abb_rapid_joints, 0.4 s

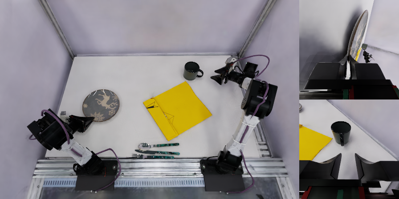R joints -22 129 83 6 -71 -43, 523 -349 79, 59 79 -20, 81 -58 9, 48. L joints 50 99 23 16 59 -31, 266 377 15, 82 -36 -45, 39 -22 89, 6. Camera -169 26 956, 51 2 -86, 0 -100 -2
T_ROB_R: MoveAbsJ [-22.1,128.7,83.2,6.4,-71.2,-42.7], vmax, fine, tool0;
T_ROB_R: g_MoveTo 47.7;
T_ROB_L: MoveAbsJ [49.9,99.3,23.2,16.3,59.3,-31.0], vmax, fine, tool0;
T_ROB_L: g_MoveTo 5.9;

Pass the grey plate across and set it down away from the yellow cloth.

T_ROB_R: MoveAbsJ [-21.3,132.7,88.4,-6.0,-75.9,-49.9], vmax, fine, tool0;
T_ROB_R: g_MoveTo 48.2;
T_ROB_L: MoveAbsJ [49.8,99.0,23.6,13.6,59.2,-31.0], vmax, fine, tool0;
T_ROB_L: g_MoveTo 0.0;
